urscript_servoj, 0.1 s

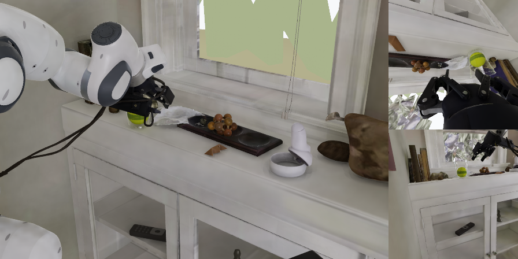R joints 5 -18 -4 -137 11 165 -6, 612 12 105, 71 8 -70, -1 100 10, 81. Camera -492 -622 550, 84 39 -38, 42 -91 0
servoj([0.0877, -0.3079, -0.0646, -2.3935, 0.1877, 2.8877, -0.0974])
rq_move(22)

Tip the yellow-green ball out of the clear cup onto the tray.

servoj([0.3026, -0.3605, -0.1685, -2.6135, 0.2706, 3.2775, -0.2331])
rq_move(3)
